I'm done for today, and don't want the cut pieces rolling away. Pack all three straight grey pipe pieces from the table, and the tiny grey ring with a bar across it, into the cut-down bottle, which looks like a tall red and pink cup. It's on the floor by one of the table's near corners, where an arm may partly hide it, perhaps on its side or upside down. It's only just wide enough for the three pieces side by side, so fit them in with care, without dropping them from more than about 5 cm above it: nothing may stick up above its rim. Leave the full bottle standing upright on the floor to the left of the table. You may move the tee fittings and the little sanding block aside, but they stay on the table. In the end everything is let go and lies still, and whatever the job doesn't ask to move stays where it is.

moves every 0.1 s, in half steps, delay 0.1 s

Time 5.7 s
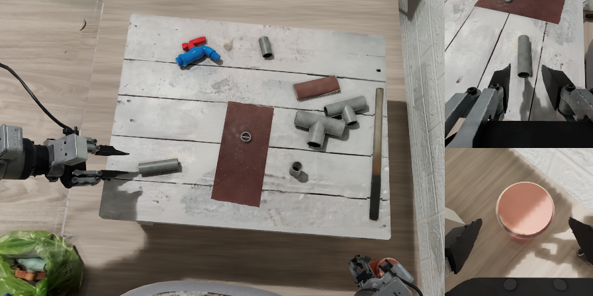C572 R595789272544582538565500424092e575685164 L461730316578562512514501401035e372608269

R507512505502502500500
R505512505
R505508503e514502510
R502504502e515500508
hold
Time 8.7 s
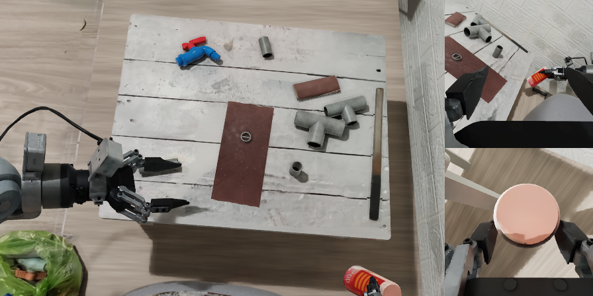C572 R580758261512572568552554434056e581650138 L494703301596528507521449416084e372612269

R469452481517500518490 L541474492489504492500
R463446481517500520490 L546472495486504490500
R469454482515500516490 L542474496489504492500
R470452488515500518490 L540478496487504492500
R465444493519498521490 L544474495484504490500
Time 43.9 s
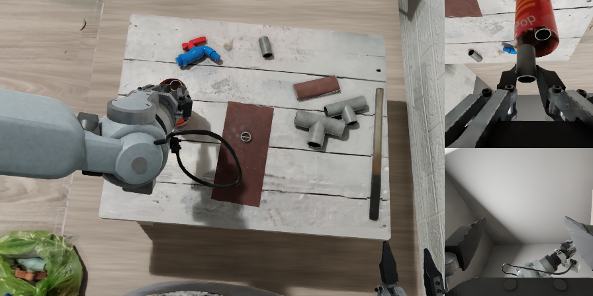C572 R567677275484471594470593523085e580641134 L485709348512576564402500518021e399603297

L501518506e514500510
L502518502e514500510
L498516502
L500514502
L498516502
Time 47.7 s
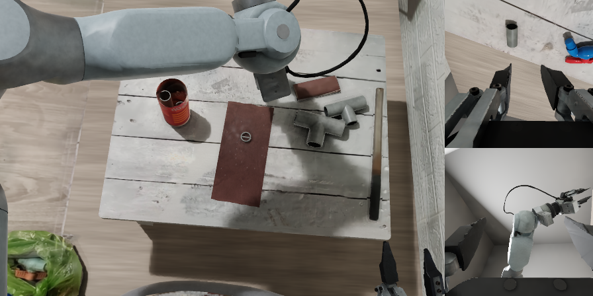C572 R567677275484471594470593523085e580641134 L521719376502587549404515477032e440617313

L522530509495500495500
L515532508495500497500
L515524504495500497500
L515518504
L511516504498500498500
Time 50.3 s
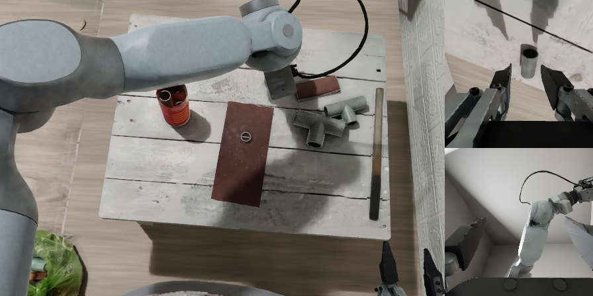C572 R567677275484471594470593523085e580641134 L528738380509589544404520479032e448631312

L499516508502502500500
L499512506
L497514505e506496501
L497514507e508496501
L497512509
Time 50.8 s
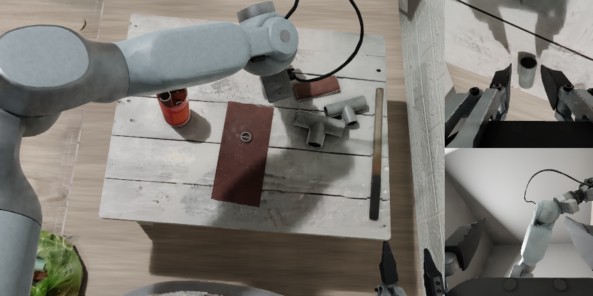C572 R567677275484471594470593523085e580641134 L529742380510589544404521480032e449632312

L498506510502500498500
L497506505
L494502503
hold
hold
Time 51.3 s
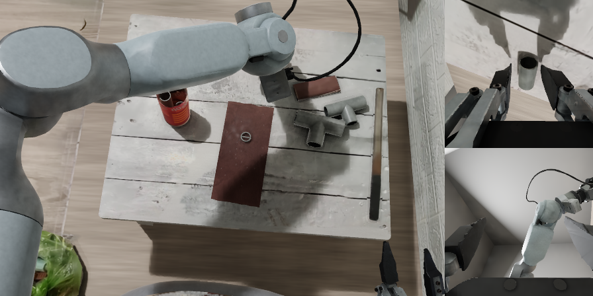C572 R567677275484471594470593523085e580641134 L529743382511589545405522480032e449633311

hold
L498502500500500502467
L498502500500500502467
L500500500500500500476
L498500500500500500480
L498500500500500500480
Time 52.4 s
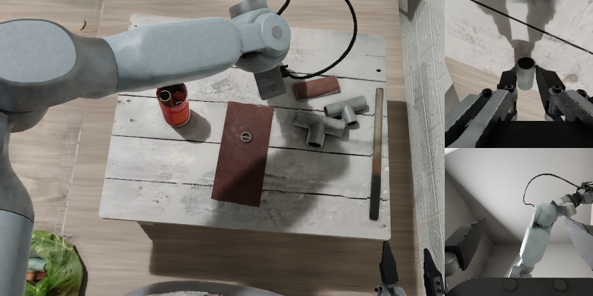C572 R567677275484471594470593523085e580641134 L524736381512590543405523478020e442628312

L439466497484488488490
L443472495484490488490e440468493
L439476495484490486490e440468491
L429478499486488488490
L429482497484488488490
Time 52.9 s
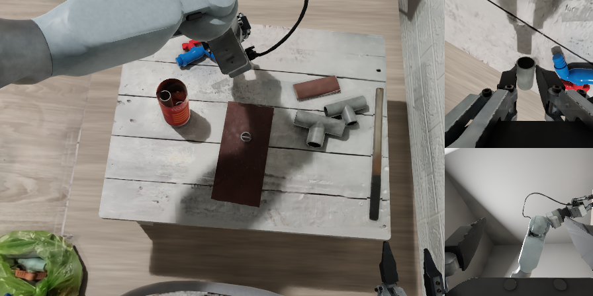C572 R567677275484471594470593523085e580641134 L506730379518594531411528464020e426622310

L434484490484488486490
L430482494486488486490
L457488496491494493490e466484489
L461488496491492491490e472484488
L452486491486490488490
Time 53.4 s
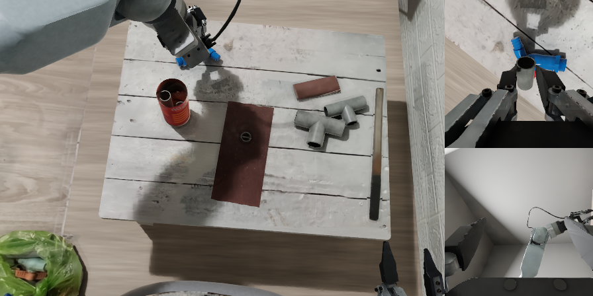C572 R567677275484471594470593523085e580641134 L494728376525595520417532454020e411621305

L420490494484486488490
L428488491484486486490
L431486486483486482490
L437490487484488486490
L435490484481486485490e462494475
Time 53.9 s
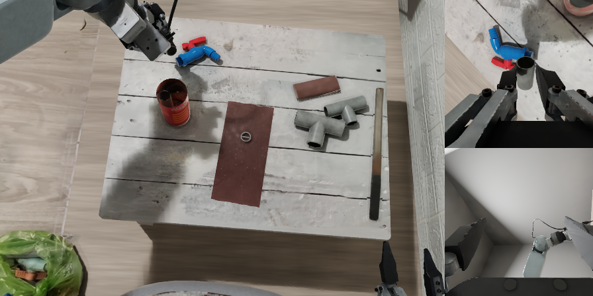C572 R567677275484471594470593523085e580641134 L475725372535593509427533440020e400620299

L440486479481484481490
L442490489486488488490
L451488483484488486490
L457482472477484479490
L445482472474480478490
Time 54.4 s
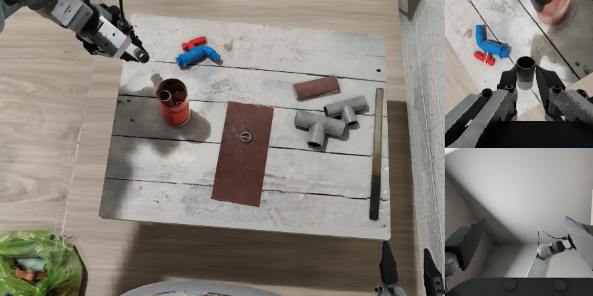C572 R567677275484471594470593523085e580641134 L464721366550587498440532426020e392621293

L455480470476480477490
L471476468476482477490
L479476469474482478490
L490474471474484478490
L493474471474484478490
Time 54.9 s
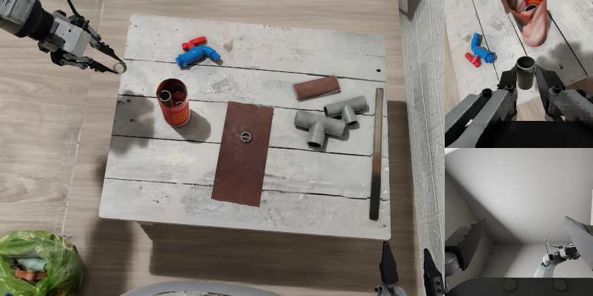C572 R567677275484471594470593523085e580641134 L458715357568572488459524412020e385624287

L500472474476482477490e490500489
L504472475474482478490e491498491
L507472477474486478490
L512472484474484476490
L508474489474484478490
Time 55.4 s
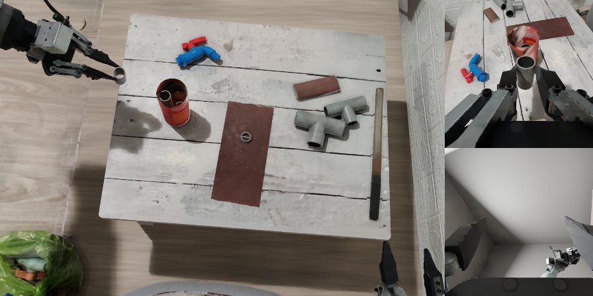C572 R567677275484471594470593523085e580641134 L460707350584552485477509403020e383625284

L509472493474484478490e502504502
L506484497486490486490e503498504
hold
hold
hold
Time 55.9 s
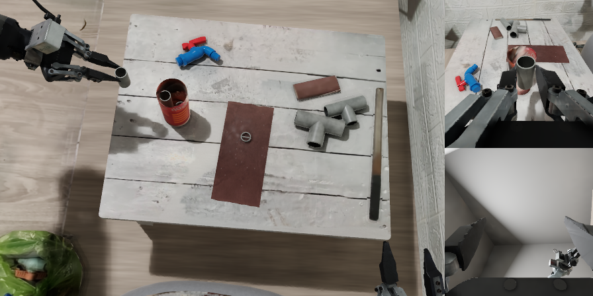C572 R567677275484471594470593523085e580641134 L461704349590542485484500401020e383626284

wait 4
L524498498
L548500495
L569502485
L574506483e515482518
L566504484e517480520
L560510485
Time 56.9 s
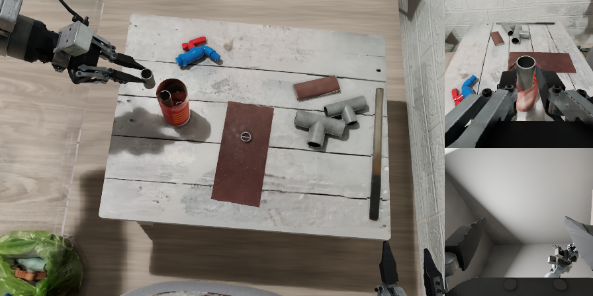C572 R567677275484471594470593523085e580641134 L476704348590542486484501401020e385625286

L552516486
L548518485
L538518486
L521524491
L507528493e516502514
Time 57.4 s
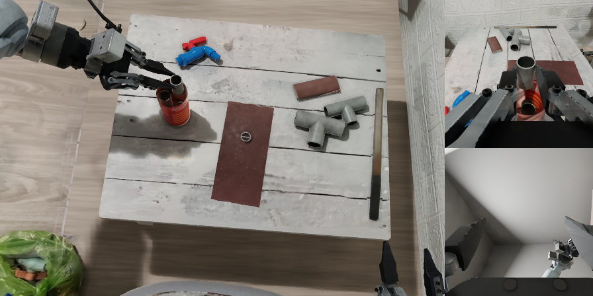C572 R567677275484471594470593523085e580641134 L486707346590541485484501401020e388624290

L499528496e514500514
L498522500
L500516502
L500518500
L500520498
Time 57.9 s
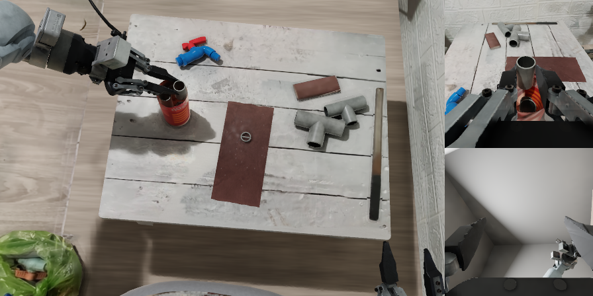C572 R567677275484471594470593523085e580641134 L486712346590542485484501401020e391625292

L500518498
L502512498
L502508500
L500506500
L500504498
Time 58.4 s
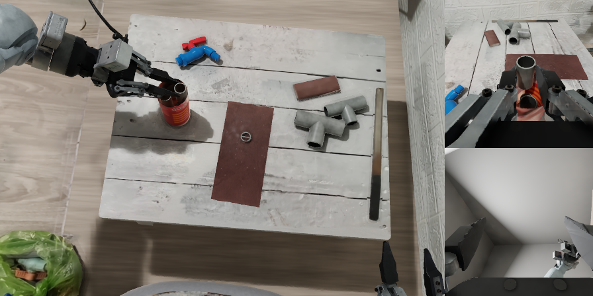C572 R567677275484471594470593523085e580641134 L486713346590542485484501401020e392626292

L500504498
L500504498
L500504498
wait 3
L500500500500500500514
L500500500500500500512
L500500500500500500510
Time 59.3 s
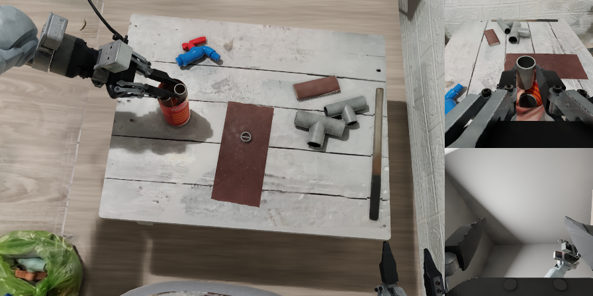C572 R567677275484471594470593523085e580641134 L486714346590542485484500401028e392627292

hold
hold
hold
hold
L498478502501500504500
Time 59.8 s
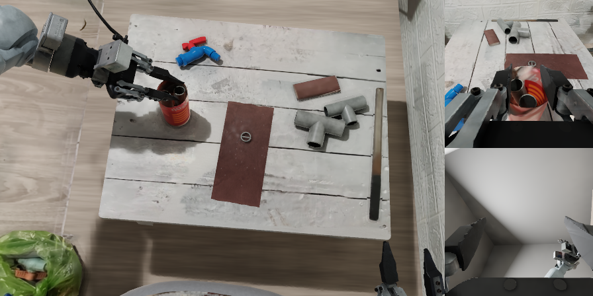C572 R567677275484471594470593523085e580641134 L486714346590542485484500401031e391624292

L497456505503498508500
L514442510509496521500
L531448505511494531500
L558454495511496533500
L567472490509496535500
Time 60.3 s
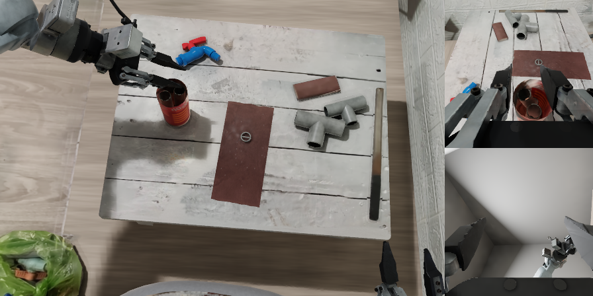C572 R567677275484471594470593523085e580641134 L490705349579561494490504401031e389613291

L574494479507498535500
L575506476507500531500
L549510478505500521500
L541522478503500520500e542474526
L539538476502498526500e556476534
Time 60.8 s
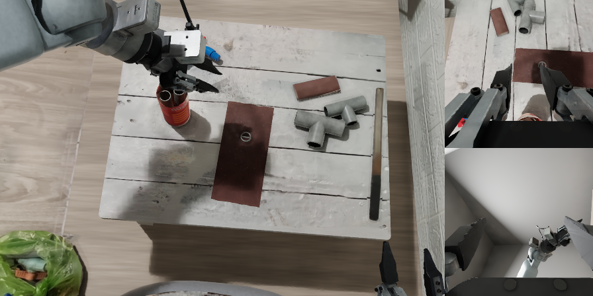C572 R567677275484471594470593523085e580641134 L504707346561579500493506400031e398603296

L546538469502500524500
L534542469499500522500
L524550470499500522500
L521550468499502520500
L514538474498500514500
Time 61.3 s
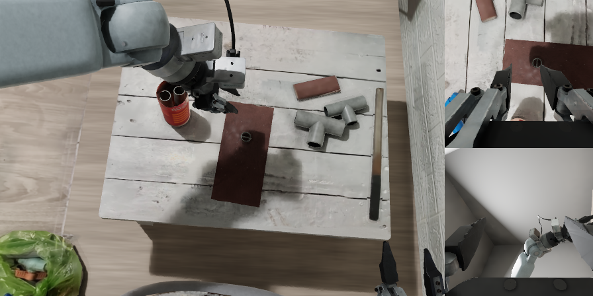C572 R567677275484471594470593523085e580641134 L512718340545589501492505400031e411600303

L507530483498500512500
L504526487498502512500e547486515
L505524491498502510500e551482515
L500516500500500510500
L498514502499500508500
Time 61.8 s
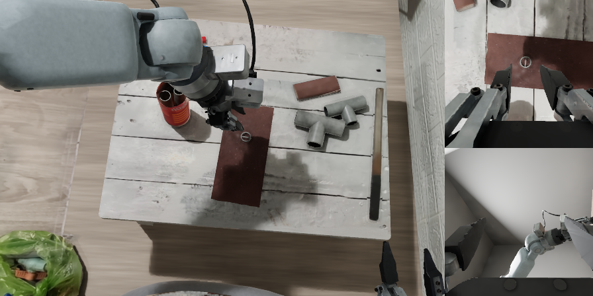C572 R567677275484471594470593523085e580641134 L514726335534594498491501400031e423599307

L500512498499500506500
L499514496499500506500e533486505
L499514494499500508500e537484506
L500508500501502508500
L499504504
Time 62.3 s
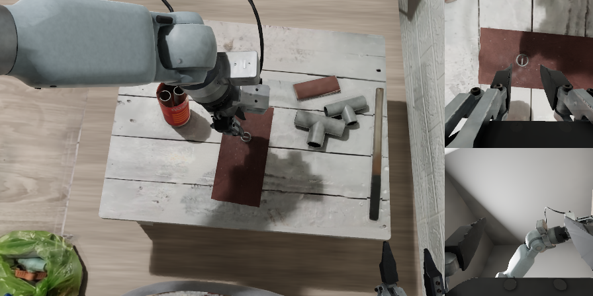C572 R567677275484471594470593523085e580641134 L515729334529596497490500400031e429598309

hold
hold
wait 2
L502522500
L504540499
L504534497
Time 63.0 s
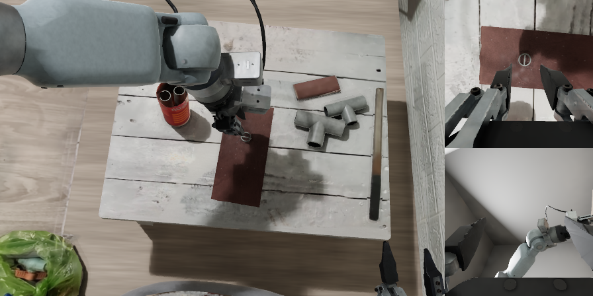C572 R567677275484471594470593523085e580641134 L515733334528596497490500401031e431599309

L504526501
L507526505
L506528499
L504522499
L504516501
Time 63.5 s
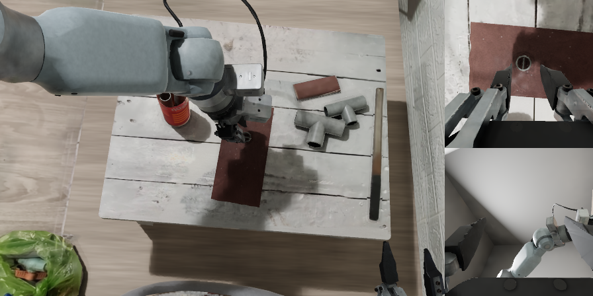C572 R567677275484471594470593523085e580641134 L516740333528596497490500401031e433605311

L502512502
L503512504
L503512504
L502514502
L502512502
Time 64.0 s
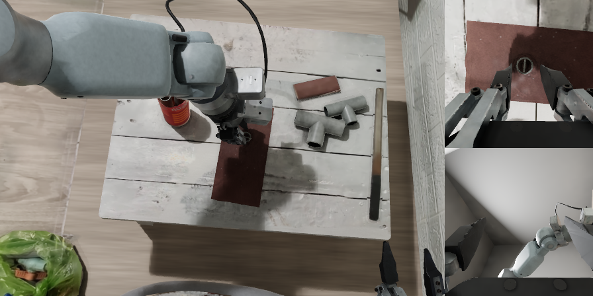C572 R567677275484471594470593523085e580641134 L516743334528596497490500401031e434607311

L502506502
hold
hold
hold
L502500502500500500468
L502500500500500500468
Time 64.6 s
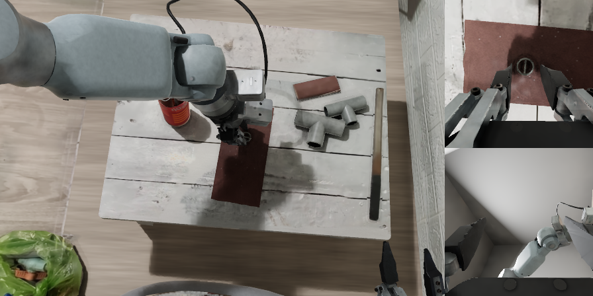C572 R567677275484471594470593523085e580641134 L517744334528596497490500401022e435607311

L500500500500500500478
L500500498500500500481
L500500498500500500481
L500500498500500500481
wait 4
L491472497
L485446494
L470436488502484498490
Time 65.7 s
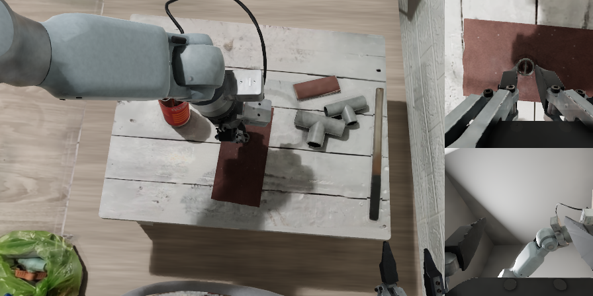C572 R567677275484471594470593523085e580641134 L515741333528596497490500400019e432606311

L456446474503468495490
L440466463503466495490
L441476458501470496490e441458469
L455484468501478496490e472456478
L448486480504482497490
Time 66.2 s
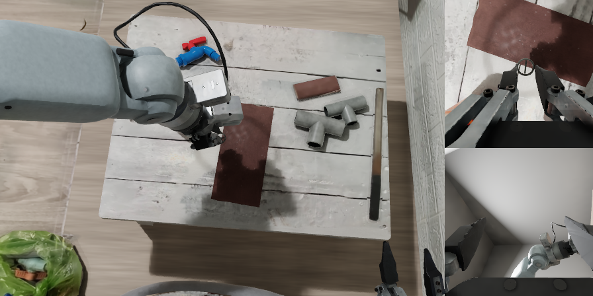C572 R567677275484471594470593523085e580641134 L503731329530595508517503401019e415597304

L434488482501476496490
L436488479501476496490
L441482487501476496490e450476463
L441476495501476494490e451470459
L438476503503476495490
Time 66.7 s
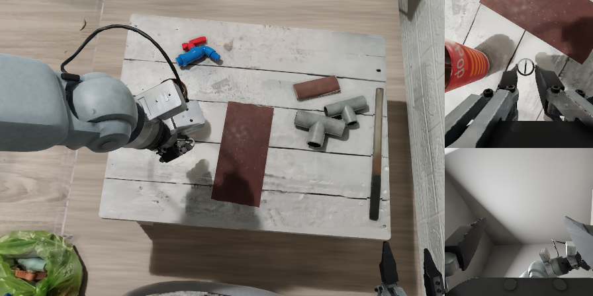C572 R567677275484471594470593523085e580641134 L486726326531593518539504408019e400592294

L436460516503472493490
L436438532502468490490
L458418553502466488490
L481408560500468486490e474462451
L498440541501484492490e494468477
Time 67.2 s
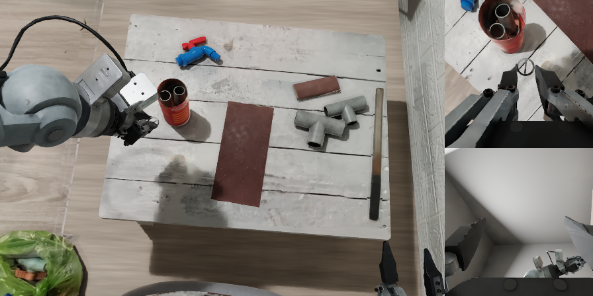C572 R567677275484471594470593523085e580641134 L474711334533590527563499423019e386587281

L497478521
hold
hold
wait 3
L516502512
L532504523
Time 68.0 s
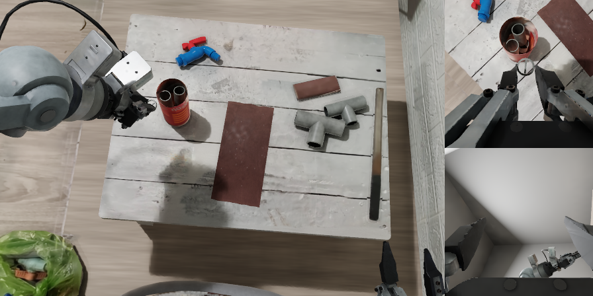C572 R567677275484471594470593523085e580641134 L475708337533590527565499424019e388584280

L534508527
L526512524
L519514519e534492527
L517510518e532490523
L512510512
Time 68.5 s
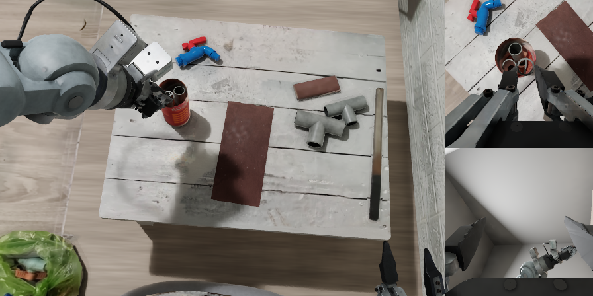C572 R567677275484471594470593523085e580641134 L482711342534590528564500424019e395584287

L510508511
L507506507
L505508503
L502512502
L500514500
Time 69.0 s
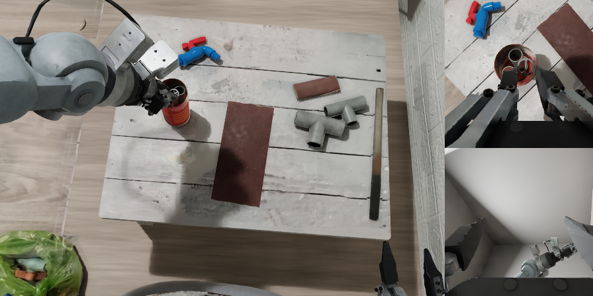C572 R567677275484471594470593523085e580641134 L483713343534590528565499424019e398584289

L500508502
L500504502
hold
hold
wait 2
L500498500502500500540
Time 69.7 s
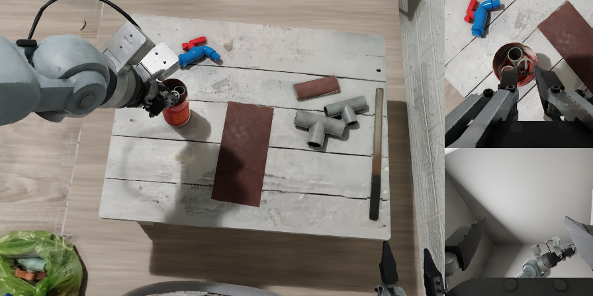C572 R567677275484471594470593523085e580641134 L483714344534590528565499424019e398585290

L500496500500500500540
L500496498500500500540
L500494502500500500538
L496474501500500498524
L491454497499500496514
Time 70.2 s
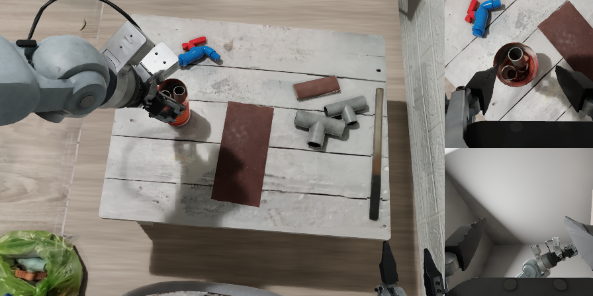C572 R567677275484471594470593523085e580641134 L483713343533590528564500424070e397585289

L475464498504502489500
L465488495506504485500
L460504492504502485500
L475500496504502489500
L487506496505502493500
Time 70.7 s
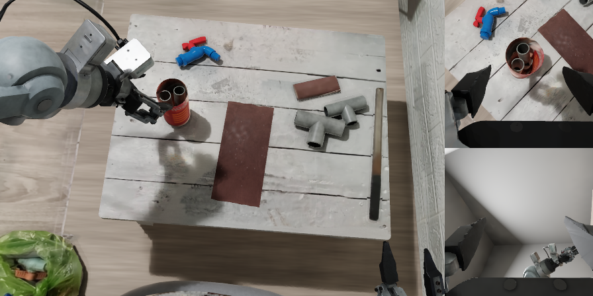C572 R567677275484471594470593523085e580641134 L476708343543585530562496422079e386586280

L499512494507502495500
L500518490507500495500
L498518488505500495500
L498516490505500495500
L499516492507500495500
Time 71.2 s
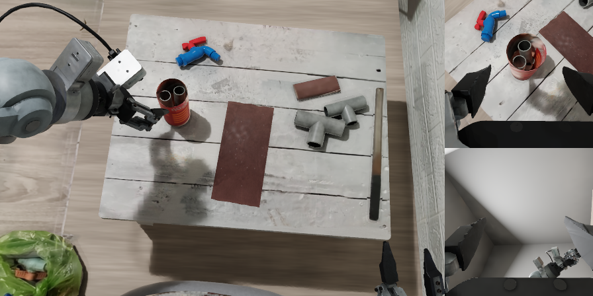C572 R567677275484471594470593523085e580641134 L476711343548580536562499421079e383590278

L500516490506500497500
L499510492e502502502
L501502496
hold
hold
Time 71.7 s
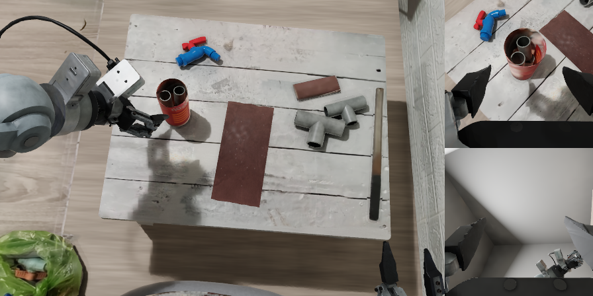C572 R567677275484471594470593523085e580641134 L475713342548579538562500421079e383592279

hold
L509524509
L516548514
L509542509
L510534513
L515530516
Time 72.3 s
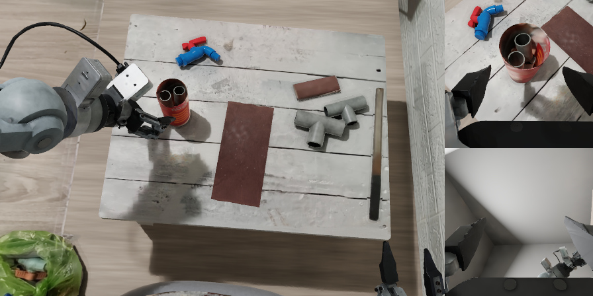C572 R567677275484471594470593523085e580641134 L478720343549579538561500421079e386594284

L512534512
L508526513
L508522511
L505516509
L505514507
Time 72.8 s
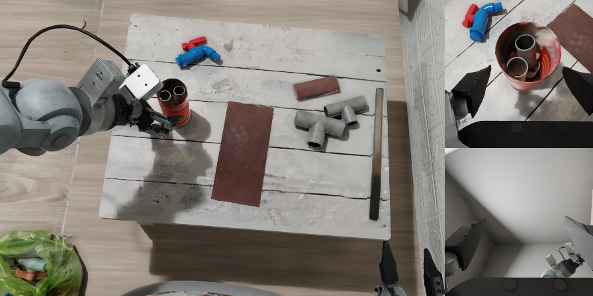C572 R567677275484471594470593523085e580641134 L481727346549579538561500421079e391598290

L505514507
L507514507
L507514507
L505510505
L501504504
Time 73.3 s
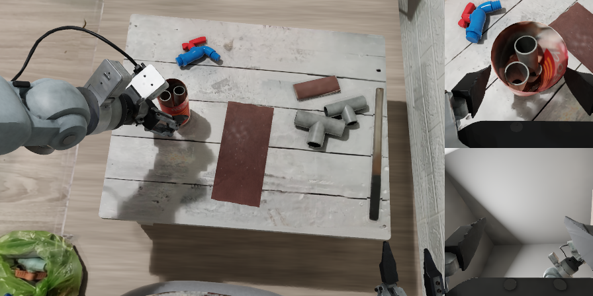C572 R567677275484471594470593523085e580641134 L483729347549579538561500421079e393600292

L498502502
hold
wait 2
L500500500500500500460
L500500500500500500460
L500500500500500500460
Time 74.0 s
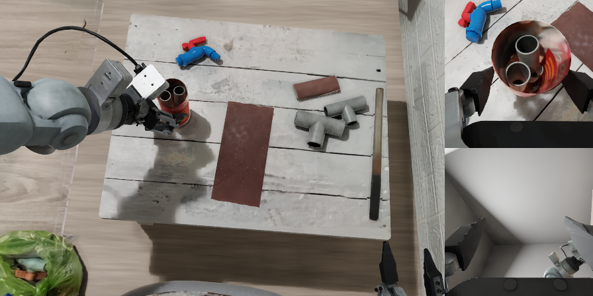C572 R567677275484471594470593523085e580641134 L483730348549579538561500421064e394601293

L500500500500500500460
L500500500500500500460
L500500500500500500460
L488474498499500496490
L477450495499498494490
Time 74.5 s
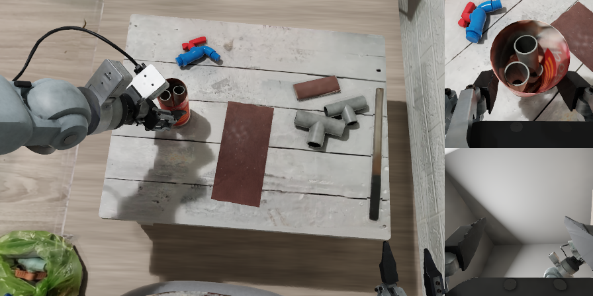C572 R567677275484471594470593523085e580641134 L482728347549579537561499421057e391600290

L457446494501496492490
L447456486500496490490
L435466484498494490490
L462476490499496492490
L458484492499496494490
